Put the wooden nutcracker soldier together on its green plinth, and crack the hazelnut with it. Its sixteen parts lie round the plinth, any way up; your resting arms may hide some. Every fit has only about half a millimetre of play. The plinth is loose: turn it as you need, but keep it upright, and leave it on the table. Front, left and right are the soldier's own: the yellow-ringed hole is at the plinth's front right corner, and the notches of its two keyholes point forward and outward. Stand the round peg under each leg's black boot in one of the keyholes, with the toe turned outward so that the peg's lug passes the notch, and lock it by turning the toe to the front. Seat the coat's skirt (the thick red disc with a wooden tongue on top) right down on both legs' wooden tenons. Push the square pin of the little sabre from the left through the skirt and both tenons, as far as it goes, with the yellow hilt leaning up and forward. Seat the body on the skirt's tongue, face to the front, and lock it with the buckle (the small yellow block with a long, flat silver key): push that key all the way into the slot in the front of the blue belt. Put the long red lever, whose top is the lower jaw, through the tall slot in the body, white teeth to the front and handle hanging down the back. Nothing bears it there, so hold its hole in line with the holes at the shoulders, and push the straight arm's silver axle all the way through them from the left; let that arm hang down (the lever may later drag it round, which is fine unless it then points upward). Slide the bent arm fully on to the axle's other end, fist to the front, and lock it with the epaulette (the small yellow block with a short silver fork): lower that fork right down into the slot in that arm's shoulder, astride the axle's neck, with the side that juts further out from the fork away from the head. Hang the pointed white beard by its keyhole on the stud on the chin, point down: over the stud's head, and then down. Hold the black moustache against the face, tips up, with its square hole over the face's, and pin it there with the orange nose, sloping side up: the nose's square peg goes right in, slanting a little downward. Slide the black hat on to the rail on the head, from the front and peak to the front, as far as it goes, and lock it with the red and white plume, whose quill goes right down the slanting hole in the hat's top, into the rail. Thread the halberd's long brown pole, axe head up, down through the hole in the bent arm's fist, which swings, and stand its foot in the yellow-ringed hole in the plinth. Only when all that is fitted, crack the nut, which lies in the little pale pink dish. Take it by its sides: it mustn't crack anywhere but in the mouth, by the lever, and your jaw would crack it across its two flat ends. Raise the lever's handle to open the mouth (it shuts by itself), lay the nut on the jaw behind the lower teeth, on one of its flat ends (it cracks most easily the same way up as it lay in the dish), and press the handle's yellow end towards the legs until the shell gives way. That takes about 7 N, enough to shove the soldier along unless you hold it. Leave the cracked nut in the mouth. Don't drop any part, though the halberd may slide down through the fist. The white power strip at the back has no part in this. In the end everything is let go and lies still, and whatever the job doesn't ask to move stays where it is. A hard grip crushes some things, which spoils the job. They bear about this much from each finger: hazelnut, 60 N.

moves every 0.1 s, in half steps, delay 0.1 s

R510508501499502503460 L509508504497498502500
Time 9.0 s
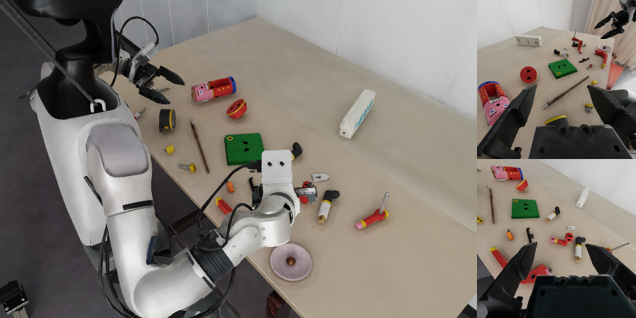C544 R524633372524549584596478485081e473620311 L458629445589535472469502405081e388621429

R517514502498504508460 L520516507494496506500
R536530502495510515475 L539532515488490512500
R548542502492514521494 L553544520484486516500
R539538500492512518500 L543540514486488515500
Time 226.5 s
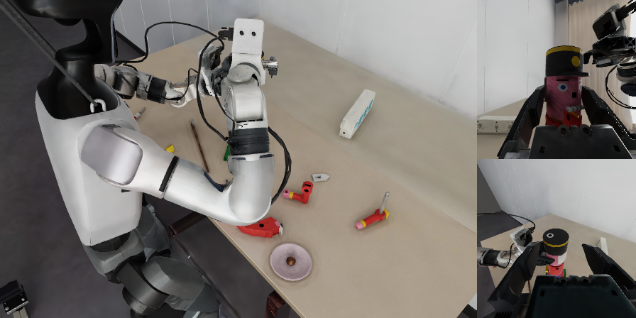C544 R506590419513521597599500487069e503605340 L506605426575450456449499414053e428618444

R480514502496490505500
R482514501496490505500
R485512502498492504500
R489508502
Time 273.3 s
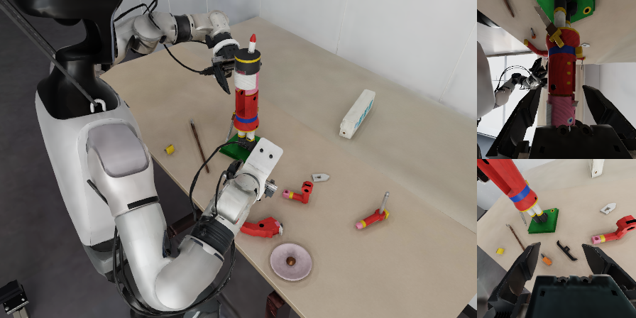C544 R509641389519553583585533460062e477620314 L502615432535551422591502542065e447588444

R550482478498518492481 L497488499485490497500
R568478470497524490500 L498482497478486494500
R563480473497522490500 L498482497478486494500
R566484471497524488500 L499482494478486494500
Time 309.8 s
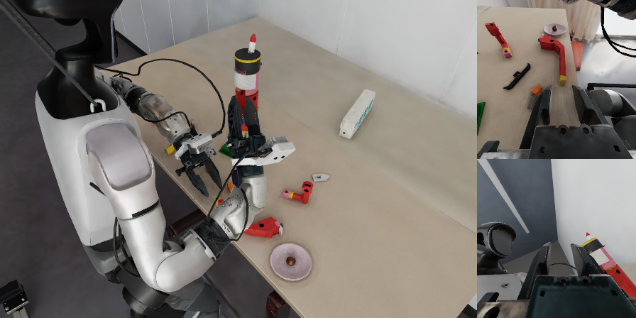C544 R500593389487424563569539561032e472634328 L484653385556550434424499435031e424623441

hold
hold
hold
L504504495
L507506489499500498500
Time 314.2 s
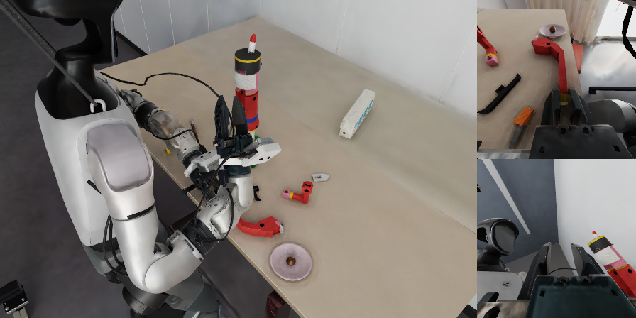C544 R494593389488422561570537562032e466636328 L490658377557548433423500436011e431628434

hold
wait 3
R503504498497502499500
R507506496492504498500
R515514494482506492500
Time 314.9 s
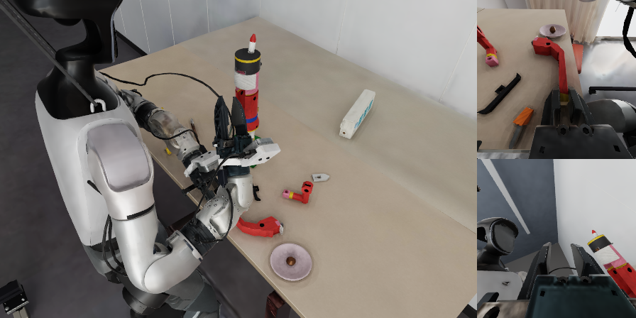C544 R494593389488422562570538561032e466636328 L490658377557548433423500436011e431628434

R520520491472508488500
R525526488465510488500
R531532486462514487500
R533532485460514486500
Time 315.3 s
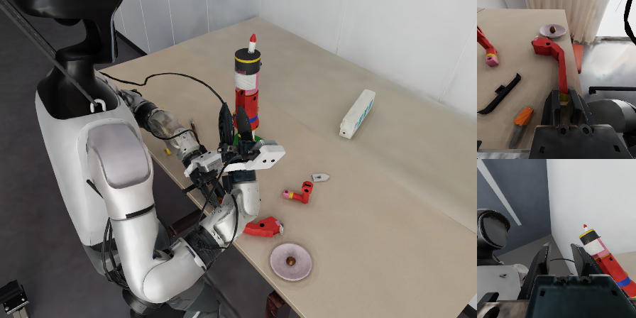C544 R497597388486435575575542551032e468632322 L490658377557548433423500436011e431628434

R535532484460514486500
R536532482460514486500
R537532481461514485500
R537530481460516484500
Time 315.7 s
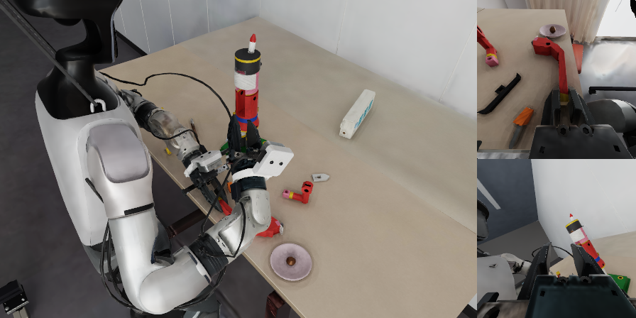C544 R501603385486457589581547535032e471626315 L490658377557548433423500436011e431628434

R537530481460516484500
R539530480460516484500
R539528480460516484500
R541528479459516485500
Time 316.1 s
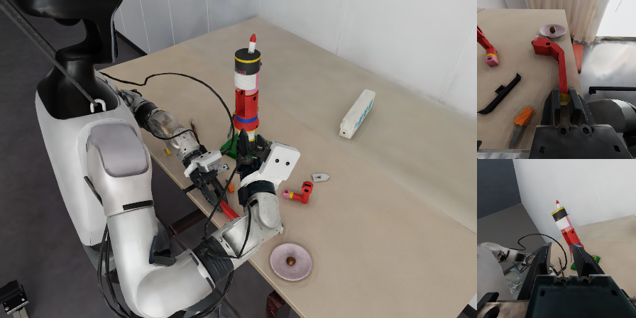C544 R506610383489482598587545518032e473620310 L490658377557548433423500436011e431628434

R541528479460516484500
R541526479460516484500
R542526478460516484500
R541524479462516483500
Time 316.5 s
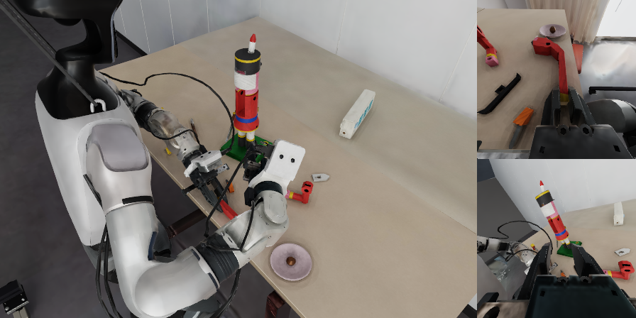C544 R510616380495507600591540502032e475613307 L490658377557548433423500436011e431628434

R537520481468514484500
R531514482474512487500
R526508485478510490500
R524504486482508489500
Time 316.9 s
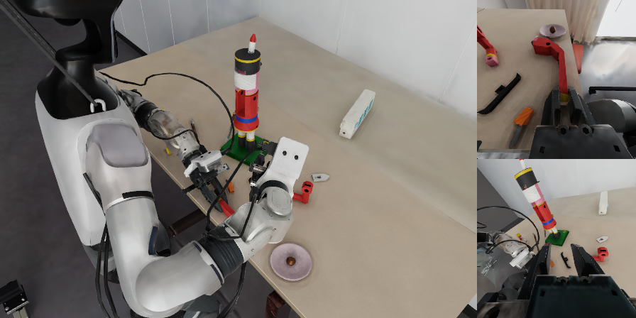C544 R514621378502528596594533488032e476608306 L490658377557548433423500436011e431628434

R525502488484508488500
R525502488485508490500
R523502489485508490500
R522500490486508492500
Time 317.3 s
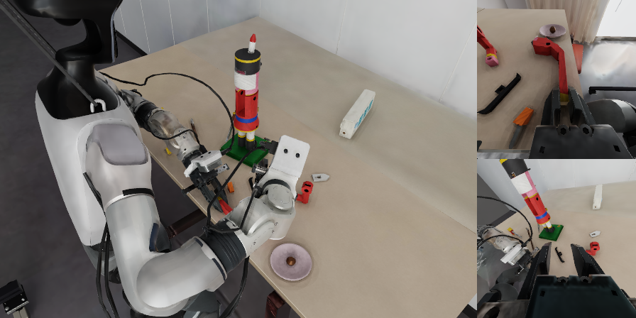C544 R516624377505537593595528483032e477606306 L490658377557548433423500436011e431628434

R518496492492506493500
R517492493497504495500
R515490494500504496500
R513490495500504496500
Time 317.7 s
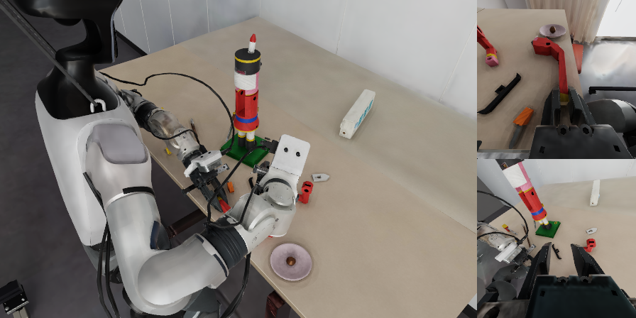C544 R517625376506541591595526482032e478605306 L490658377557548433423500436011e431628434

R515488494500504496500
R515488494500504496500
R513490495
R508494498
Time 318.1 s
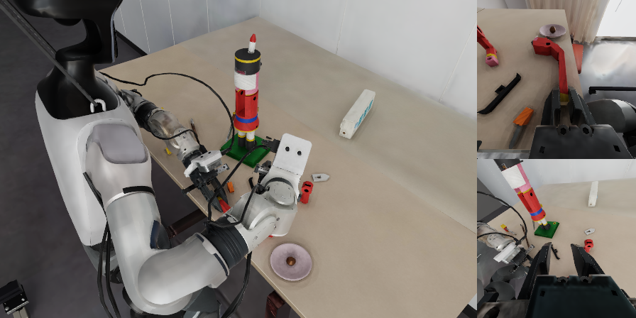C544 R518624376508541591595525480032e478604306 L490658377557548433423500436011e431628434

R503498498
hold
hold
hold
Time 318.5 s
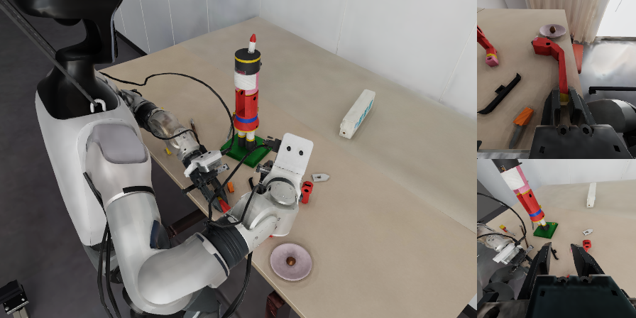C544 R519623375509541591595524480032e478604306 L490658377557548433423500436011e431628434

hold
L500496500
L500490500
L500478500
L499466498
L486452504495500499490
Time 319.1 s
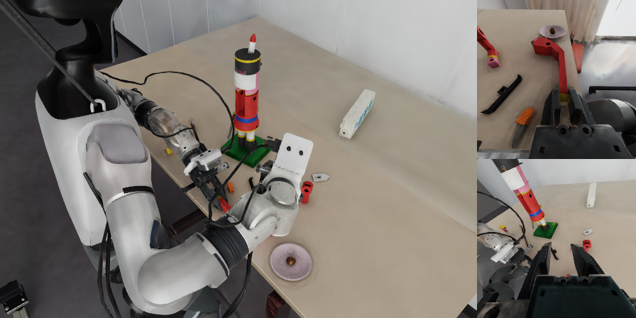C544 R519623375509541591595524480032e478604306 L490656377556548433423501436011e430628435

L473444504489500497490
L449430511481500495490
L429420514471502494490
L419408520463502489490
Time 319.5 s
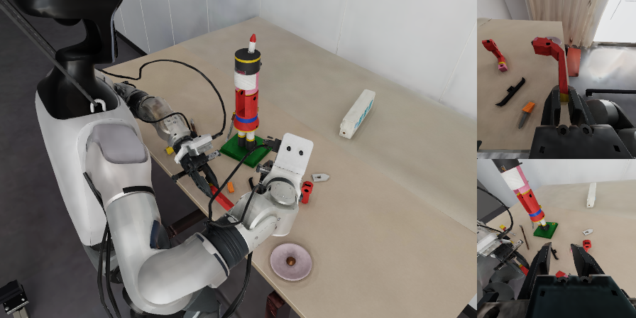C544 R519623375509541591595524480032e478604306 L482647380558542430424496435011e422624439

L418396513456504484490
L429390514452502482490
L439388515451500480490
L457392518450498478490
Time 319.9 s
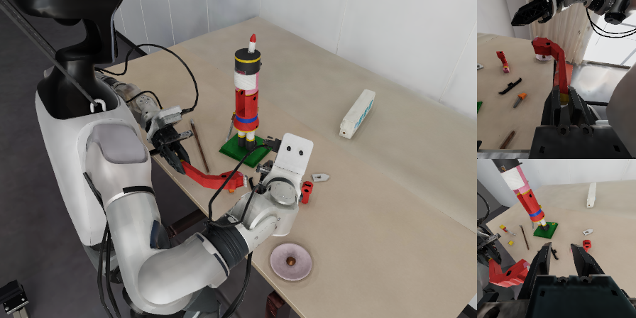C544 R519623375509541591595524480032e478604306 L470634384560523423424486436011e406618443

L468398521452496477490
L487408521453494479490
L500418523454490481490
L520428523453488483490
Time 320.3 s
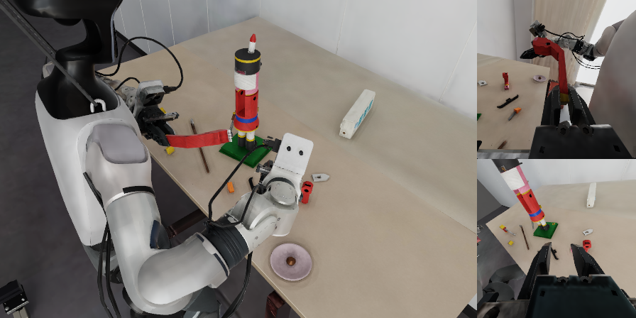C544 R519623375509541591595524480032e478604306 L465616387564491424424477439011e396614441

L532436523454486485490
L550446522458484487490
L558460520460484491490
L546478512472488496490
